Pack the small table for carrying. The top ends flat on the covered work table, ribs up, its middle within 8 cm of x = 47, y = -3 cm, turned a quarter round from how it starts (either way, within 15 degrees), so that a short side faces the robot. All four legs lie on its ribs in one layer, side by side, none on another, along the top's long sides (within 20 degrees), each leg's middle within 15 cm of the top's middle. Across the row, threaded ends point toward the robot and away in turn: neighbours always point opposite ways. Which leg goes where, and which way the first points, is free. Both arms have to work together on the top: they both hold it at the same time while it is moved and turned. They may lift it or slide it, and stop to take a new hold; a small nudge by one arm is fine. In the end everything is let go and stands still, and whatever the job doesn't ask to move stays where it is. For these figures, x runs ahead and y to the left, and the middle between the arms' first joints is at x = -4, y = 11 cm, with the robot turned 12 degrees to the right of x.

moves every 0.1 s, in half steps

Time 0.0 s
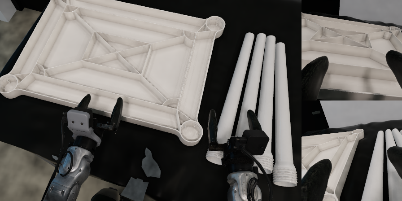C566 R544647312501510599600504499072e528643221 L473654325526512596595481477072e444648236

R490502496496494500500 L481502512498496501500
R478502494493488499500 L461502527494492502500
R466502490488482498500 L441504540493488503500
R460502488487480499500 L432506545490486502500
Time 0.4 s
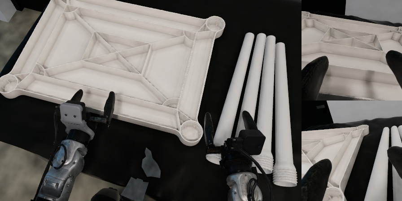C566 R540648311494515599600502505072e529642220 L466654330521515597597482482072e443648239

R457504485487478499500 L429506547488484503500
R470502491491486499500 L452506531492488501500
R468502491491484499500 L448508530489486500500
R463502489488482498500 L437506535487482501500
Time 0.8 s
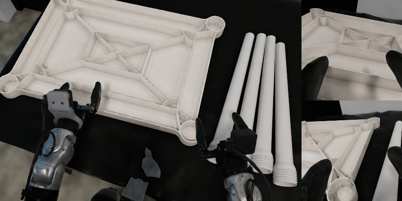C566 R534649309484522596599502516072e531642218 L457655336514520597598482490072e441648244

R460504486486478497500 L432504539486480502500
R453504485485474495465 L431508533481472501464
R447506483482472494465 L434510528477466503464
R446504485482468492479 L436508522475462502478
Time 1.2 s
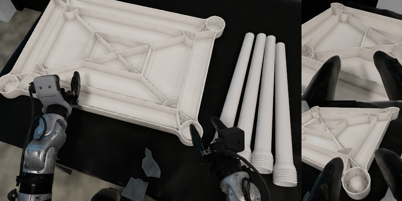C566 R526650306471532590595500531039e534640218 L445656342497531595598483508038e441648251

R450504488479468491500 L434508519474462500500
R455506491478468490500 L442508511473462498500
R457508490480468489500 L450510505473462498500
R461510490480468489500 L461510499474462496500
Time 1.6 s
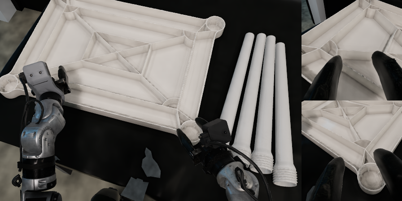C566 R517651304456545578587498550037e539637223 L436657345476544586593486533036e445647259

R462510492482468488500 L471510493475462493500
R467510494481470486500 L474508489475462491500
R471512497481470486500 L476506488475464491500
R478512500482470484500 L478508488476464490500
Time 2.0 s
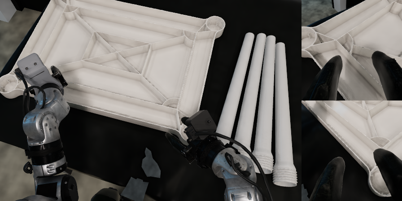C566 R510652303446556563574497567037e544633230 L430658343460557572582487556036e452644266

R484514502482472484500 L479510487478464490500
R487512505484472483500 L483510485478464488500
R489512509486472482500 L485510485479462487500
R491514510487472479500 L492512482480464484500
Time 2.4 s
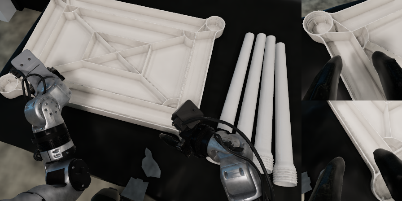C566 R506654303442567546559496581037e546628239 L427661340451569553566489575036e458640273

R495518513489472479500 L495514478480464484500
R500528515491472478500 L496512480485464485500
R503532518493472479500 L499512481487464484500
R504522516496482486500 L500506489491476489500
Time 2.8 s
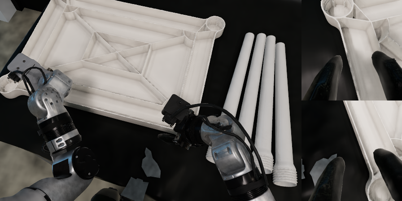C566 R505660304444577531543495590037e545623247 L426664335448578534546492588036e462636276

R506518515498486490500 L504502494494482492500
R504514516498488490500 L505500496495484493500
R503512518500488489500 L504496498497484493500
R505510517501490491500 L504496500499488492500
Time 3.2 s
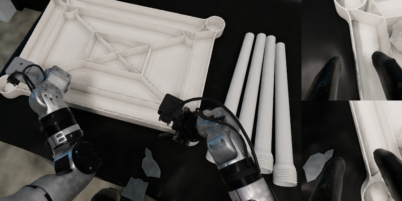C566 R505664305446581524534495594037e543621251 L425666332449583525536494593036e463634278

R506506515501492493500 L503494503500492494500
R504504516502492495500 L504494505500492496500
R504506516502492495500 L504492505500490496500e512480514
R502506516501490493500 L504492505500490494500e515478515
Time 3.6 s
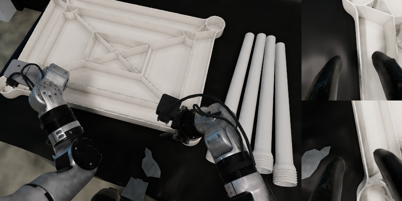C566 R506666306448583520528495596037e541621253 L425667331451585519528495596036e464632279

R504500514502494495500 L504492505500494496500
R505494511 L505494507
R504490509 L505488511
R504490509 L505486513
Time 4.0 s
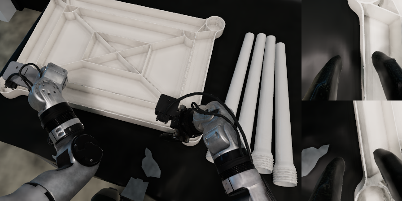C566 R506667306449584518526495597037e540620254 L425668330452586516525496597036e465631280

R505490511 L506486515
R505490511 L506486515505504502500
R504492509 L505488511
R500492506 L503492507
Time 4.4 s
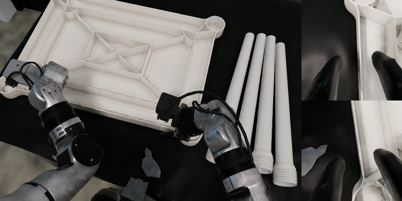C566 R506667307449584519526494596037e540620254 L425667331452586518526495596036e465631280

R500496504 L502494506
L502496504
hold
hold
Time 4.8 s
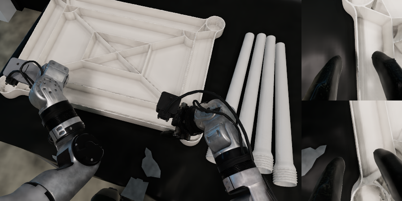C566 R506666307449584520526494596037e540620254 L425666332451585519527494596036e465630281

hold
R498516501 L503518501
R498530501 L503532503
R501538502 L503538501
R504532498 L502528499
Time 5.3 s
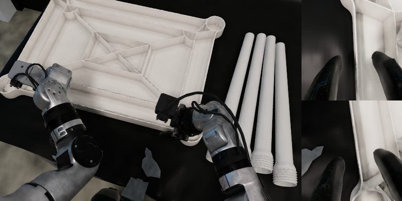C566 R506670308448583520526493596037e538621255 L426670332452585519527494596036e465631280

R503528497 L499522498
R503526497 L497520499
R500526496 L497522497
R502524495 L497520497
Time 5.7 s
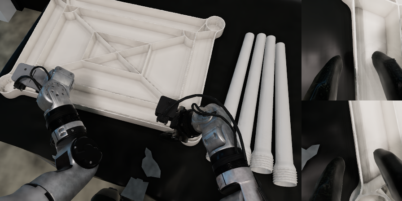C566 R506673308448583520526493596037e537622255 L427673333452586519527494596036e464632279

R502520495 L494516496
R500520496 L494516496
R500522496 L494516496
R500518496 L496514495
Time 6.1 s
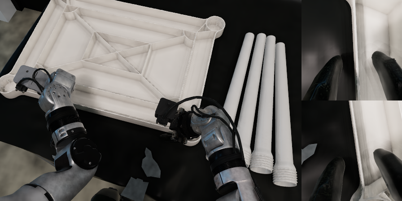C566 R506676308448583520526493596037e535622256 L427676333452585520528494596036e464633279

R502514495 L494508496
R500508496 L493506494
R500508496 L495506493
R500506496499500498464 L496504495498498501464
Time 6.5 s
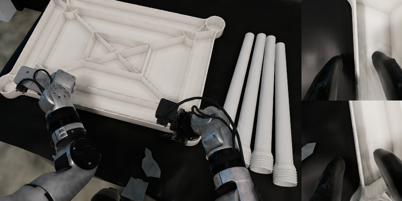C566 R506676308449583520526493596029e535622256 L426676333452585519527494596029e464633279

R500506496499500498463 L496504495498498501464
R500504496500500500479 L497504497498498501479
R503504497
R504504498
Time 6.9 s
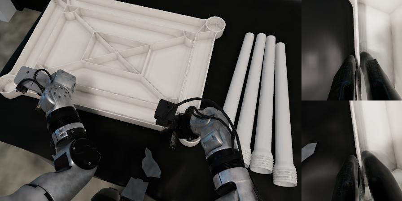C566 R506677308449583520526493596004e535622256 L426676332451585518527495596004e464633279

R504504498
R504504498
R504504498
R504502498
R504502498
hold
R504502498
R504502498
hold
R501486497 L497484499
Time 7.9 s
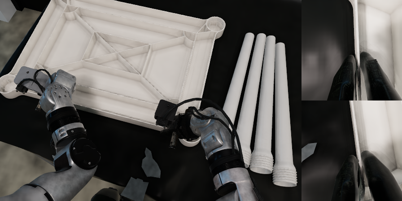C566 R506677308448583520526493596004e536623255 L426676332451585518527495596004e464633279

R499468498 L496468500
R491460493499506503497 L489460505503504501497
R482454499505508502498 L483454516505506502497
R467462494509514507498 L473460529509512505497
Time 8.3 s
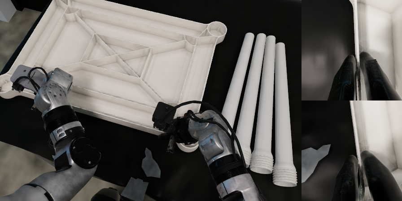C566 R503674303448584518529497596004e538624252 L425674331451586516531500595003e463632280

R456468492512518508498 L468466537513516505497
R443472489514522512498 L460472545514520507497
R434472486514524514498 L455476549514522507497
R426470488517526515498 L452478552515524509497
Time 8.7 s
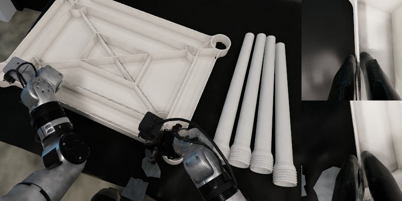C566 R493674298446580527543498590003e538630246 L420672336452585524544499590004e457632281

R426470489519524514498 L453480550515522509497
R451470501516516508498 L466480538513514505497
R458472504516514506498 L473478535513512505497
R458474504516514506498 L473478535513512505497
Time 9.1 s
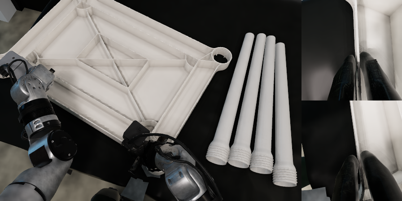C566 R484673294446576535553498585003e533636241 L416673341454583531554498584004e451631283

R466476507518512506498 L472476531513508505497
R472480510515508505498 L476482525511506506497
R474484511515506505498 L476486525513504505497
R479482513514506503498 L474482522511502506497
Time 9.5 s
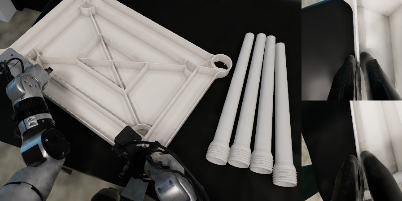C566 R480673293447574540558497582003e529638239 L414673343455582536559497581004e448630283

R484488513514504503498 L479488517510500504497
R486492514512502504498 L478490516510498504497
R489496515512500504498 L478492516510496504497
R491496515512500502498 L479492513509496505497
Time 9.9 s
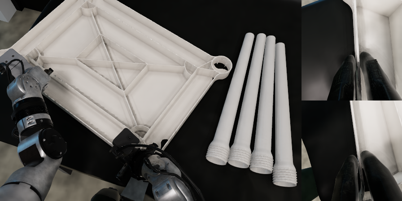C566 R479675293447573543559496581003e528639237 L414675345456582537561496579004e447630283

R492498512509500501498 L480494510509494505497
R492500512509500501498 L480496508509494505497
R494502511507500501498 L482498508508496503497
R497502508 L484496504505498502497
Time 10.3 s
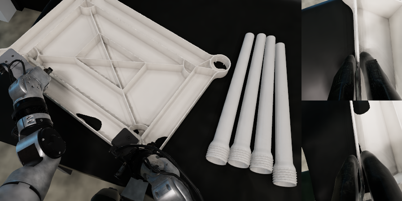C566 R478675295446571545559494581003e527640237 L413676346455580539560495580004e446630283

R499502503 L487496501
R499500503 L489496500
L489496500
L489496500
L489496500
L489496500
L489496500
R501500502501500497534 L489496500503498501533
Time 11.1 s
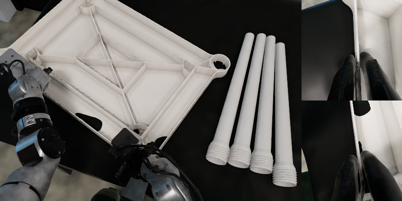C566 R478675295446571545559493581008e527640237 L413676346455580539560495580008e446630283

R499500503501500497534 L489496500503498501533
R494498500502498499523 L491496499501496502523
R496496502502500499505 L496498500500498500505
hold
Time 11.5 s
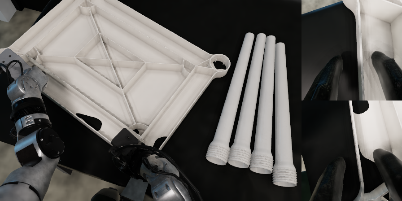C566 R478676295447571546559493580036e527640237 L411675346453579540559494580035e446630283

hold
hold
R497476499
R495454498
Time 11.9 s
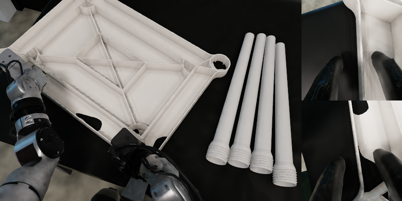C566 R478674295447572546559492580036e527639238 L411675346454579540559494580035e446630283

R500432494496490495500
R504424490489482489500
R509450485484476483500
R516484482481474480500
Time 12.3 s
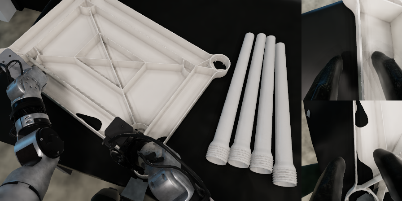C566 R479662295449577538549490587036e530633247 L411675346454579540559494580035e446630283

R518504482480470478500
R517506484481468475500
R518506486483468475500
R519504488485470474500
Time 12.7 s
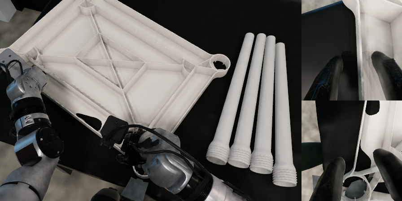C566 R482662292456587520529492595036e533624255 L411675346454579540559494580035e446630283

R520504490487470473500
R520502490489470474500
R520504492491470473500
R521502493493470473500
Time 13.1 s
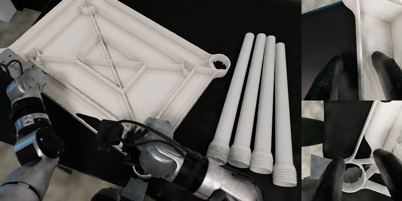C566 R485663290469595508508494600036e533616261 L411675346454579540559494580035e446630283

R523502497496470474500
R524500496497468473500
R528500504499468472500
R530498509502468473500
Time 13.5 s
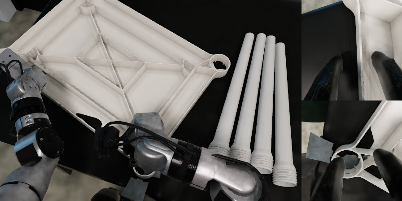C566 R490663289485599502486496599036e531609264 L411675346454579540559494580035e446630284

R533498512504470474500 L499482498
R531498513504468474500 L499466498
R532496515507470475500 L504440494501498502500
R530496516508470477500 L515430489499500503500
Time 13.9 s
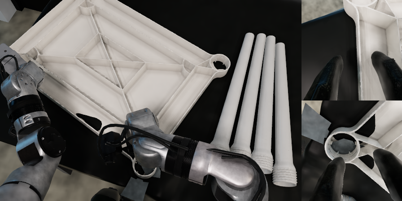C566 R495663290500600503465497594036e530605266 L411668346453579539559495581035e447630284

R522496512506478484500 L515444489
R524494516508478484500 L531464476493500505500
R527494519510476483500 L553482465490502508500
R523492519509482485500 L549486471492502508500
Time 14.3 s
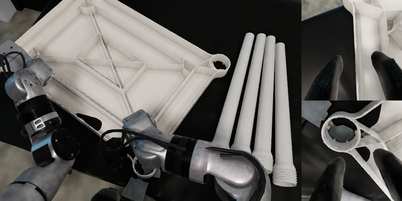C566 R499663291510599508451498587036e530602266 L418663342452580537560499580035e454631283

R527494523508480488500 L541486468490500508500
R535492531510476487500 L550492460483500507500
R532492530508478488500e506474500 L549494467486500504500
R535492537511476489500e508474499 L545494462483498501500
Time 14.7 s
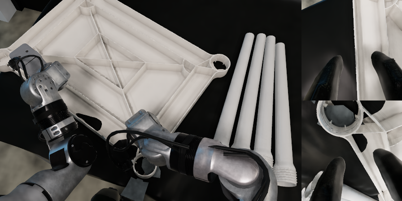C566 R504663295516598514438499578036e532600266 L427661335450581530559507580035e462631281

R541496541511474489500 L553500454477498497500
R536496535510480492500 L546502464481500497500
R537498543508482494500 L532506467483500496500
R540500549507484495500 L528510473483500496500
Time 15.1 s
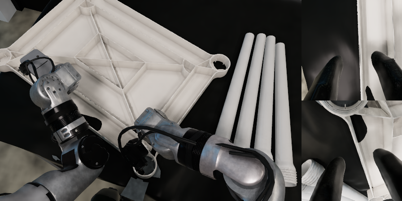C566 R510664300518596519427500568036e533598266 L434662329452586520559514580035e468629280

R541500552506486498500 L531512476485500495500
R538500545504488498500 L526512478488500496500
R530498535504492498500 L522510484490502498500
R526498530504494498500 L518506490493502499500e522484500
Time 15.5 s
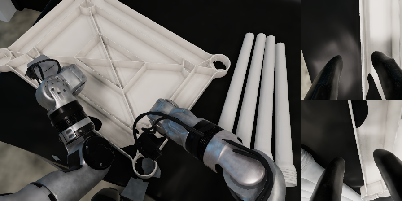C566 R515666306517596522421500562036e533598265 L438664325454588513558518579035e471628279

R520498526 L515504494493502499500e520484500
R519498525503498501500 L513506490493500499500
R518498523 L510508492494502500500
R518498523503500501500 L513506495
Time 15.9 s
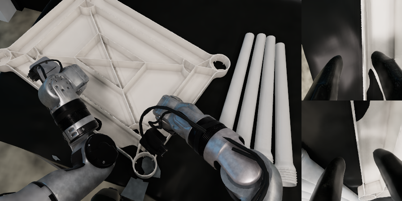C566 R517667309516596523419500559036e532599266 L439665324456589510558520579035e473626280

R518496523 L514504496496502500500
R517496521502500499500 L514504496
R515494515 L510502498
R512492512 L507500501
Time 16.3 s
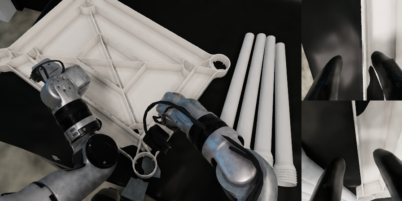C566 R518667310516596522418500557036e531600266 L440666323456590508558521579035e474626279

R508492510 L507498501
R508492510 L507498501
R508492510 L507498501
R508492510 L503498503
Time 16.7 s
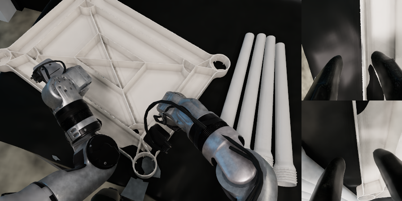C566 R519667311517596523418500558036e531600266 L441666323456590508558521579035e474626279

R506492508 L502498504
R502494506
R502494504
R502496504
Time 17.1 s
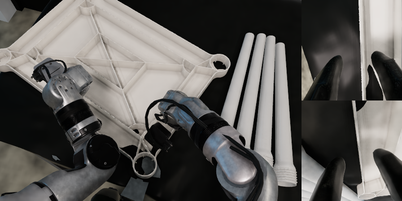C566 R520667311517596523419500559036e531600266 L441666323456589509558521578035e474626279

hold
hold
hold
hold
R498518501 L500518500
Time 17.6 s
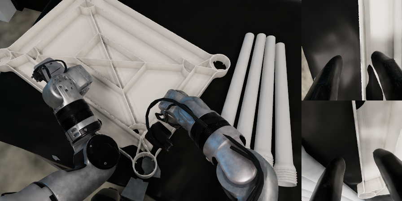C566 R520667312517596523419500559036e531600266 L441666323456589509559521578035e474626279

R499532503 L500530500
R503538503 L500536500
R509528501 L503524501
R508524499 L503520501
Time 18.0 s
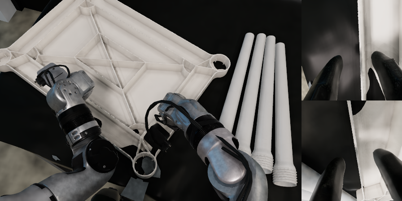C566 R519671312516596524419499559036e529603266 L441671323455589508558522578035e473629278

R506522498 L501518502
R504524498 L503520501
R506522498 L501518502
R506518498 L500514500
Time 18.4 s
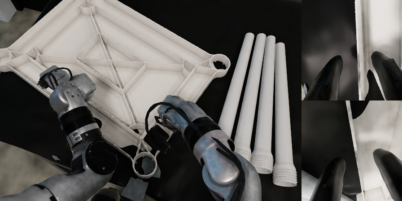C566 R519675313516596524419499559036e527606266 L441674323455589509559522578035e472630277

R505516496 L500514500
R505518496 L498514501
R505516496 L500512500
R505512496 L500508500
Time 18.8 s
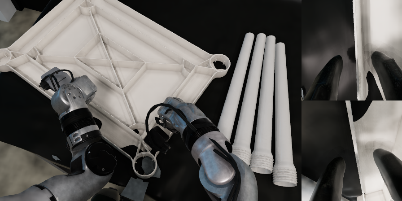C566 R519676313516596524419499559036e526607266 L441676323455589509559522578035e472631277

R505508496 L498504501
R504508494
R504508494497500499464 L500502500499500498465
R502508495497500499464 L497502499499500498465
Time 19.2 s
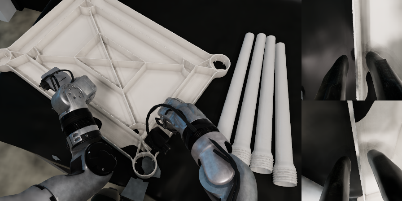C566 R519677312516596524419499559012e526607266 L441676323456589509559521578014e472631277

R503504497499500498479 L497502499499500498479
L498502496500500500494
R501502497 L498502496500500500493
L499502498500500500493
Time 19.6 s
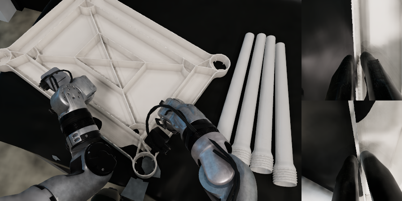C566 R519677312516596524419499559003e527607266 L441676323456589510559520578007e472631277

hold
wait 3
R499486498 L497484499
R499468498 L496468500
R484460494498504501498 L484460502499502503494
